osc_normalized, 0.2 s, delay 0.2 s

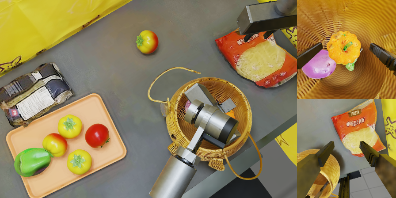R 460 -332 182, 6 2 -100, -40 -91 -4, 49. L 344 -152 86, -8 -41 -91, -100 4 7, 91. Camera 287 146 1116, 21 -14 -97, -57 -82 0

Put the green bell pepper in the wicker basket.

[0.000, 0.000, 0.000, 0.000, 0.000, 0.000, -0.08, 0.019, 0.008, 0.064, 0.000, 0.000, 0.000, -1.00]
